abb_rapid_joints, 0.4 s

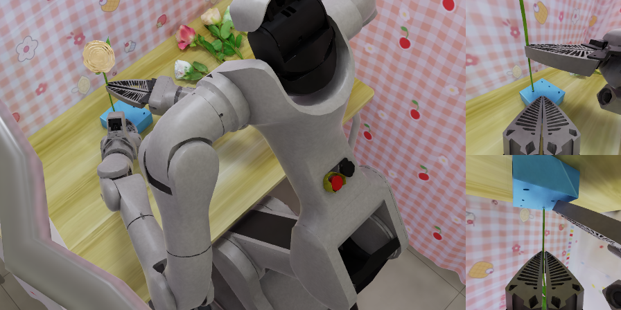R joints -8 -39 -116 -91 -147 -44 55, 500 48 164, 85 53 0, -53 85 -1, 4. L joints 78 20 9 -119 0 27 -24, 458 58 58, 67 -53 -53, -62 -78 0, 0. Base. Camera -427 523 1356, 39 -39 -84, -70 -71 0
T_ROB_R: MoveAbsJ [-8.0,-38.9,-116.4,-91.1,-147.1,-44.4,55.3], vmax, fine, tool0;
T_ROB_R: g_MoveTo 3.9;
T_ROB_L: MoveAbsJ [78.1,19.6,8.6,-119.3,-0.3,27.1,-24.5], vmax, fine, tool0;
T_ROB_L: g_MoveTo 0.0;
Set_base [0.0,0.0,0.0];

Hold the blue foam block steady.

T_ROB_R: MoveAbsJ [-8.3,-38.6,-116.3,-90.2,-147.1,-44.8,55.3], vmax, fine, tool0;
T_ROB_R: g_MoveTo 0.0;
Set_base [-0.2,0.0,0.0];
